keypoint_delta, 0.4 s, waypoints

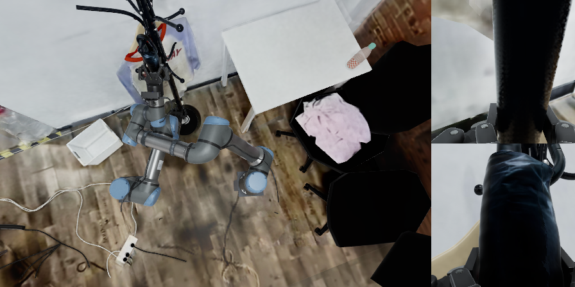R -262 958 586, 0 -62 79, 100 -5 -4, 64. L -239 1757 658, 9 38 92, 99 0 -10, 40. Camera 2160, 2 98 20, 100 -2 0

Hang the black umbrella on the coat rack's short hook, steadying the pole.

R500500500476502502523500500 L500500500460500504540500496
